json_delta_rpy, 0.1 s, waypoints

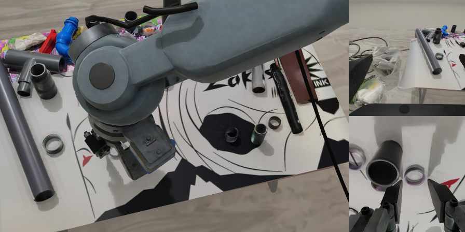R 541 55 20, 25 2 -97, -4 100 1, 33. L 415 320 217, 91 -28 -30, -29 -96 2, 101. Camera 221 154 705, 39 -27 -88, -57 -82 0

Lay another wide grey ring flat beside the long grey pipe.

{"right": {"position": {"x": 1.6, "y": -0.5, "z": 0.2}, "rotation": {"roll": 0.0, "pitch": 0.0, "yaw": -0.1}, "grip": 0.32}}
